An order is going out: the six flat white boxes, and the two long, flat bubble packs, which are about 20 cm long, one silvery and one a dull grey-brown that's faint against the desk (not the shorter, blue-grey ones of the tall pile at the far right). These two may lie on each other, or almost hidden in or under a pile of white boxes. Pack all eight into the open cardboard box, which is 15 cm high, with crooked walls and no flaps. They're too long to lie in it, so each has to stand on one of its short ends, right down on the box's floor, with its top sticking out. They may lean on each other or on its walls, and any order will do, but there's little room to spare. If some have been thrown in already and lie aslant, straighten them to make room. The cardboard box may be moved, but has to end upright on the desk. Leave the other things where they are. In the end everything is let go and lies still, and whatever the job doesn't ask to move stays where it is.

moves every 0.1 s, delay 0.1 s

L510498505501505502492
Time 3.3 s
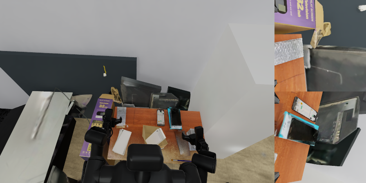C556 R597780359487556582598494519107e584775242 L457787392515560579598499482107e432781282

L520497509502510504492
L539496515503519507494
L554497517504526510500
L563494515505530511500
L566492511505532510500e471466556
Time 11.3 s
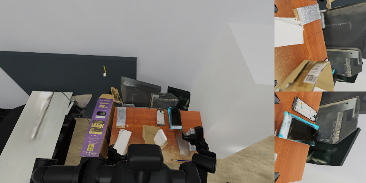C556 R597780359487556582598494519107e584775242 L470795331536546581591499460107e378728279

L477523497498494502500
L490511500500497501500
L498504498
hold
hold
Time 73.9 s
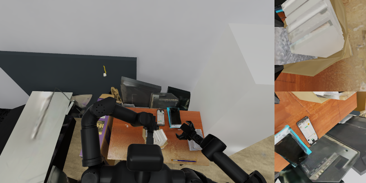C556 R581778364466565569566464566106e636719253 L528781363510596526401508510080e448684346

hold
hold
hold
hold
L499489498
L498478496
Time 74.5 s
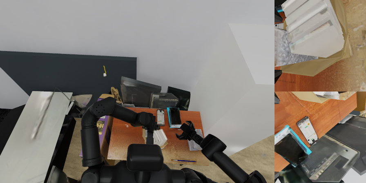C556 R581778364466565569566464566106e636719253 L528780362510596525401508510084e445683345

L484467500
L469463504e458484489
L458467510501500500523e450487486
L454474512501500499523
L463483510500499500516
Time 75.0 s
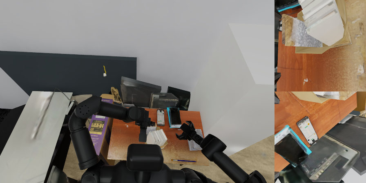C556 R581778364466565569566464566106e636719253 L512764364511596526401508511103e431677341

L475489507
L488494502
L496498501
hold
hold
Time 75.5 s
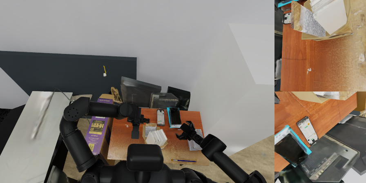C556 R581778364466565569566464566106e636719253 L506761366510596525401508510107e422676337

hold
hold
hold
hold
hold
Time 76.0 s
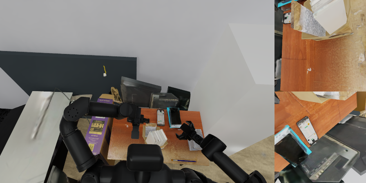C556 R581778364466565569566464566106e636719253 L505761366510596525401508510107e422676337

hold
hold
hold
hold
hold
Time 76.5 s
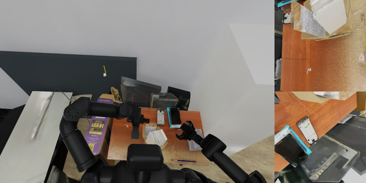C556 R581778364466565569566464566106e636719253 L505761366510596525401508510107e422676337

done
